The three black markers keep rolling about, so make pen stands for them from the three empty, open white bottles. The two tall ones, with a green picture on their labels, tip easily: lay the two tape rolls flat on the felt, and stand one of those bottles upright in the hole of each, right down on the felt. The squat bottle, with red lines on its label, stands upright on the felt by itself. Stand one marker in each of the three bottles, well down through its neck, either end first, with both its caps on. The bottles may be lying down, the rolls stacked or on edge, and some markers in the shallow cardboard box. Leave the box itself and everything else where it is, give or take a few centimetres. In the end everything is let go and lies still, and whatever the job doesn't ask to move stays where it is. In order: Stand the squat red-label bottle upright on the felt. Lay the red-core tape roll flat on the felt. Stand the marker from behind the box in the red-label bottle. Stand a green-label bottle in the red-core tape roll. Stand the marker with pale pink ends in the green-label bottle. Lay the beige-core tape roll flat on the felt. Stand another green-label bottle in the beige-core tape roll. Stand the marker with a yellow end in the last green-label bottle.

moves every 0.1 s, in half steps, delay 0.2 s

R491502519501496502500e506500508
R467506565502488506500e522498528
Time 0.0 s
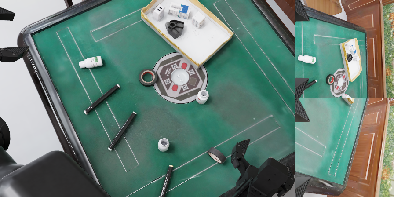C571 R584710283548557567582498443108e516705184 L421681361572559537544503410108e356685271

R433510623501476509500e543494553
R404512661501466509500e559488576
R381518670497462510500e566478586
R376528654487464506500e570468592
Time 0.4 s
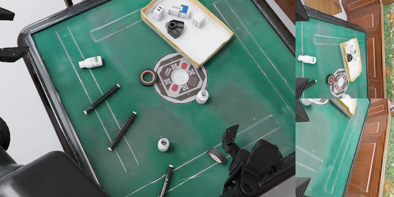C571 R575712299538558572588502452108e521704190 L421681361572559537544503410108e356685271

R391532623483468500500e570460588
R416534589480476497500e560458575
R443536555482484496500e545462556
R472524530488490496500e529474534
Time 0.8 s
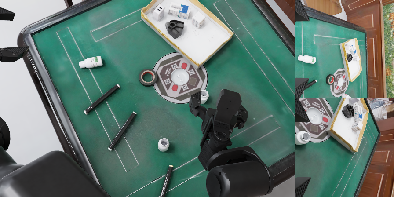C571 R552718327519565573596503472108e533698206 L421681361572559537544503410108e356685271

R491512509493496497500e512488514
hold
hold
hold
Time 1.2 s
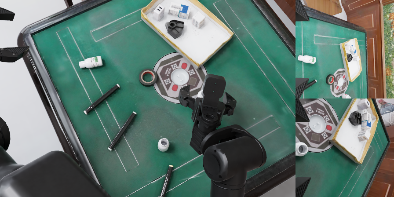C571 R547721332516570569598500478108e538693213 L421681361572559537544503410108e356685271

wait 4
R500512500500500500460
R500522503500500500460
R500526500500500500460
R499516498500500500464e516492488
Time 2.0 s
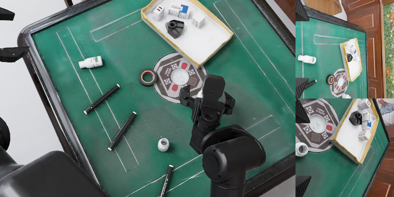C571 R546723333516570569598499478089e539693212 L421681361572559537544503410108e356685271

R499512498500500500480e520490491
R503512500499500498489
R500516500
R500516500
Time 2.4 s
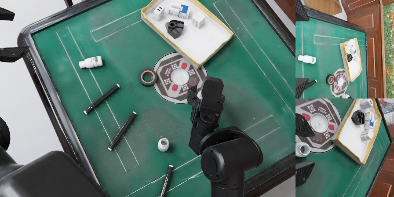C571 R546726332516570569598500478055e541693211 L421681361572559537544503410108e356685271

R500516500
R499512498
R499504498
hold
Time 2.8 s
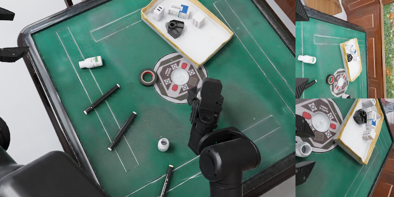C571 R546729333516570569598499478053e541693210 L421681361572559537544503410108e356685271

hold
hold
R502500499500500500460
R502500499500500500460
R500500500500500500469
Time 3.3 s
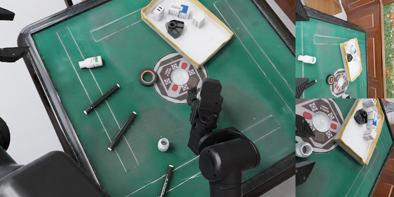C571 R546729332516570569598499478049e541693210 L421681361572559537544503410108e356685271

R500502500500500500487
R500502500500500500489
R500502500500500500489
R500502500500500500489
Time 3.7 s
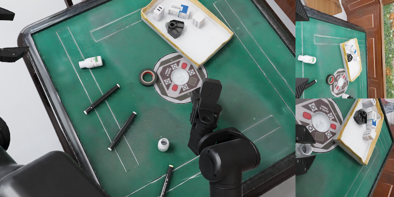C571 R546729333516570569598499478025e542692210 L421681361572559537544503410108e356685271

R505476494500492500490
R511448487500482500490
R525456487502476499490
R530478491503476498490
R526502484500478497490
R514500492500488497490
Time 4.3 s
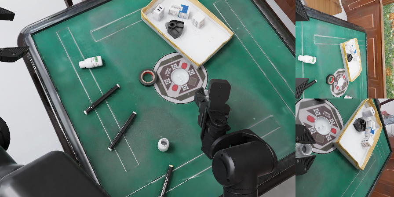C571 R548723330506570571600500492025e548688207 L421681361572559537544503410108e356685271

R514498495500492497490
R507498495500486500490
R514500492500486500490
R517500493502486499490
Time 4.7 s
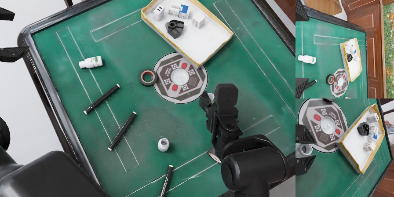C571 R550725327497571571600500504025e555682202 L421681361572559537544503410108e356685271

R511502492502486499490
R511500495500492497490
R504498499
R500494503
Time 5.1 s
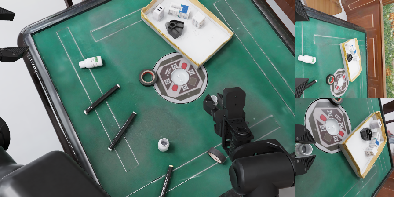C571 R553726326492571570599500512025e559678199 L421681361572559537544503410108e356685271

R500494503
R500496503
R500496503
R500496503
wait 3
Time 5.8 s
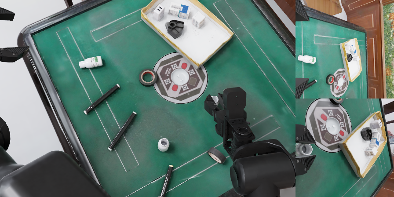C571 R553725326492570570599499512025e559678199 L421681361572559537544503410108e356685271

hold
R500506500
R500512500
R499518498
R499520498
R499518498
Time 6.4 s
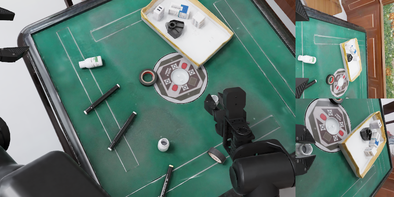C571 R553726326492570571599499513025e559678199 L421681361572559537544503410108e356685271

R499512498
R499508498
hold
hold
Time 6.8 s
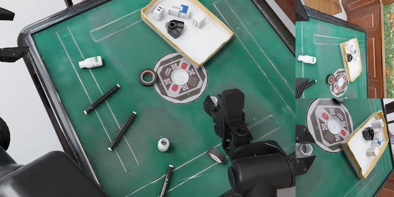C571 R553728326492570571599499513025e559679199 L421681361572559537544503410108e356685271

hold
R499502498498500501540
R499502498498500501540
R500500500500500500540
R500498500500500500539
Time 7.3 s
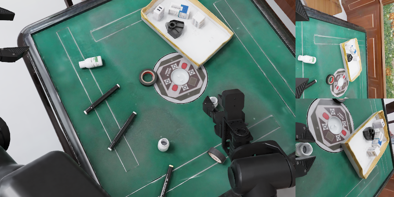C571 R553729326492571570599499513049e558679199 L421681361572559537544503410108e356685271

R500500500500500500527
R500500500500500500516
R500500500500500500506
hold
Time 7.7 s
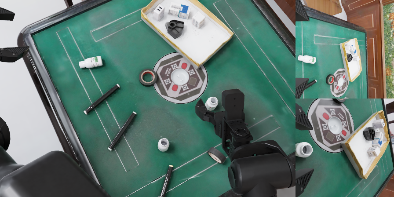C571 R553729326492571570599499513087e559679199 L421681361572559537544503410108e356685271

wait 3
R500472500
R500444500
R505448507
R505476507
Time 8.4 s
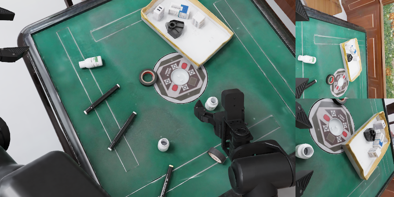C571 R552726325491571569599500513087e559678199 L421681361572559537544503410108e356685271

hold
hold
R477506516501496502500e496504515
R417524556502486506500e485510555
R341544598501474509500e467512602
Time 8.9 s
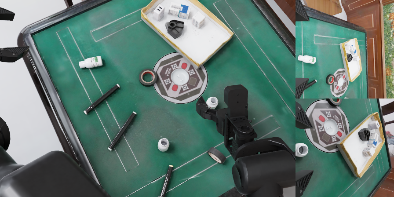C571 R552722327491570570599499513087e559677202 L421681361572559537544503410108e356685271

R285552615499462506500e451504635
R274548603499456498500e443492638
R307538578501460492500e446482617
R378526542500474490500e462484574
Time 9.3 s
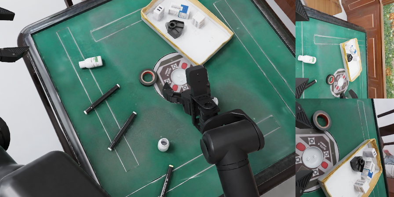C571 R514731348472569567593503536087e552678221 L421681361572559537544503410108e356685271

R453514516500490493500e483490532
R493502505
R504502499
hold
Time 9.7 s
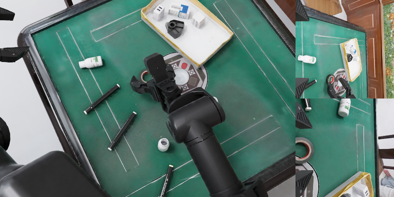C571 R499734353468570564589499546087e546676234 L421681361572559537544503410108e356685271

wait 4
R501510502
R503518500
R500524497
R498518497
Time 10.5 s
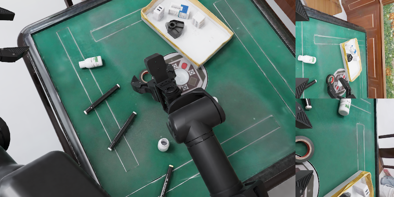C571 R499735353468570564589499546087e546676233 L421681361572559537544503410108e356685271

R499514498
R499514498
R499518498
R499520498
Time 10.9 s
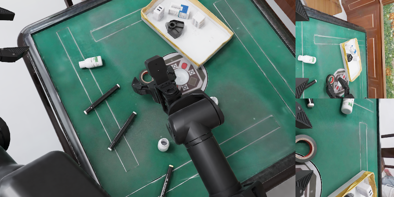C571 R499737353468570564589499546087e545677233 L421681361572559537544503410108e356685271

R497516500e502494503
R496510498e503492505
R502504499
R504500499
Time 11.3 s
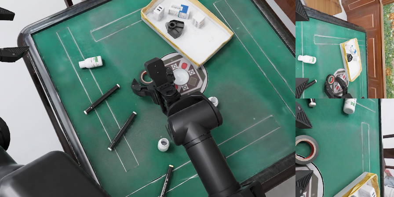C571 R499740353468570564589499546087e545677233 L421681361572559537544503410108e356685271

hold
hold
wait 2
R500500500500500500464
R500500500500500500464
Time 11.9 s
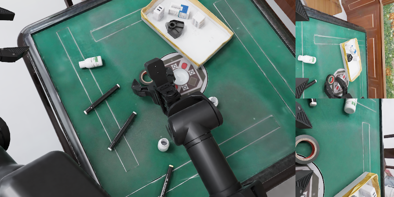C571 R499741353468570564589499546087e546677233 L421681361572559537544503410108e356685271

R500500500500500500470
R500500500500500500488
R500500500500500500490
R500500500500500500490
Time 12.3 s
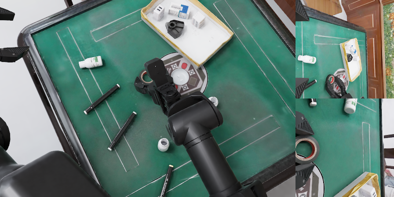C571 R499741353468570564589499546062e546676233 L421681361572559537544503410108e356685271

R500500500500500500490
R494474495500492500490
R485448489500482500490
R478458486502474499490
R478488483502474499490
R483512480500478500490
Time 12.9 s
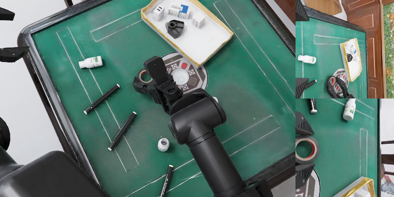C571 R497735351462570560585500553062e548674233 L421681361572559537544503410108e356685271

R493508490500488500490
R495506493499490498490
R490502493500488500490
R489504491502486499490
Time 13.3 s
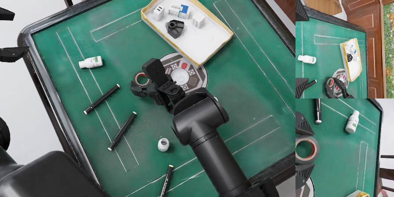C571 R494735348455570555577500564062e550671234 L421681361572559537544503410108e356685271

R490506490502486499490
R492506489499488498490
R491504491499488498490
R496502498500494500490
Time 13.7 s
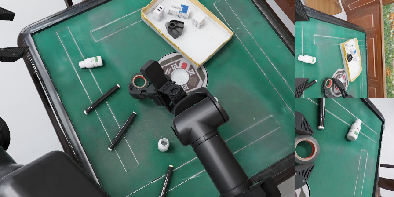C571 R491736346450570551571500571062e551670234 L421681361572559537544503410108e356685271

hold
hold
hold
hold
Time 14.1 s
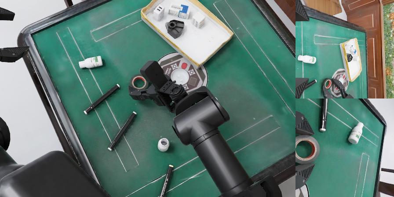C571 R491737345448570549568500573062e551670234 L421681361572559537544503410108e356685271

R497506500
R497512500
R499516498
R500518497
R499518498
R498512497
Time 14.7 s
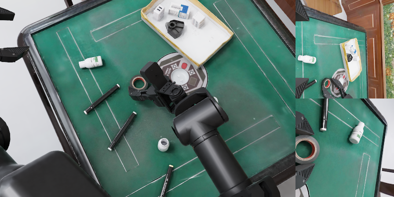C571 R491739345448570549568500573062e550670234 L421681361572559537544503410108e356685271

R498504497
hold
hold
hold
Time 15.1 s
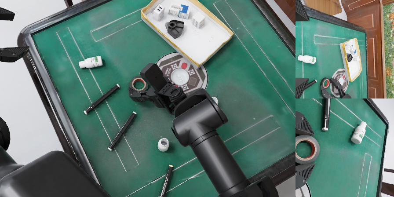C571 R491740345448570549568500573062e550671234 L421681361572559537544503410108e356685271

R500500500500500500527
R500500500500500500527
R500500500500500500522
R500500500500500500509
R500458500
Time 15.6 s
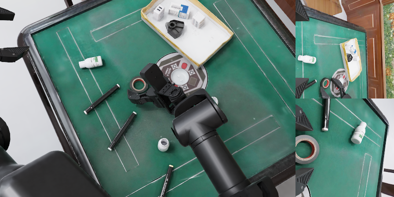C571 R491740345448570549568500573086e550670234 L421681361572559537544503410108e356685271

R500414500
R503424510
R504466509
hold
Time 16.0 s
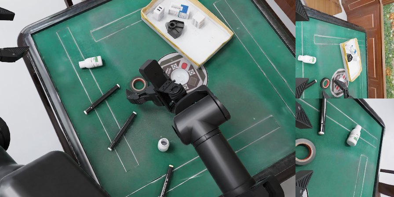C571 R490732344448570548568500573088e552668234 L421681361572559537544503410108e356685271

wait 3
R497500500502498499500e500500500
R487498495502492496500e500498503
R472496488504484492500e496498505
R458492483507474490500e496496508
